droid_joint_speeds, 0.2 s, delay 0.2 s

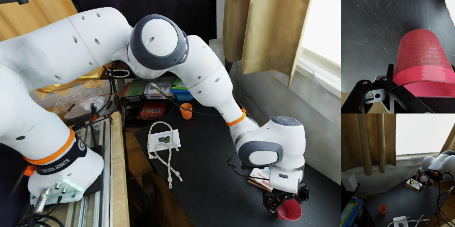R joints 16 86 -36 -82 32 155 73, 596 -263 78, -6 -40 -91, 100 -7 -3, 75. Camera 289 -358 771, 8 73 -68, 95 -27 -18

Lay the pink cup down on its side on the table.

[-0.26, -0.36, 0.32, -0.26, 0.02, -0.14, -0.26, 0.60]
